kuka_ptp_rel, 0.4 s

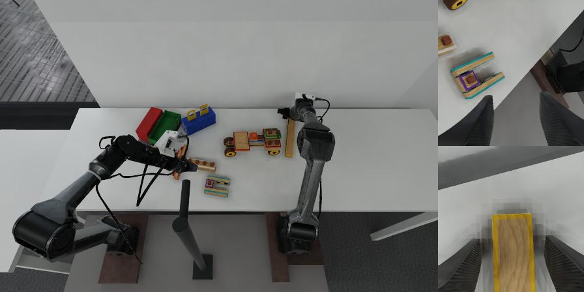R joints -9 135 -104 -5 34 6, 556 -402 17, 46 -12 -88, -24 -97 1, 55. L joints -21 68 -48 -55 59 28, 182 58 210, 7 -76 -64, -50 -59 64, 38. Camera -175 -37 889, 54 0 -84, 0 -100 0

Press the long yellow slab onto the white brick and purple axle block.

R: PTP_REL {A1 -0.02, A2 -0.08, A3 0.14, A4 0.06, A5 -0.12, A6 -0.09}
R: GRIP(15.1)
L: GRIP(37.9)
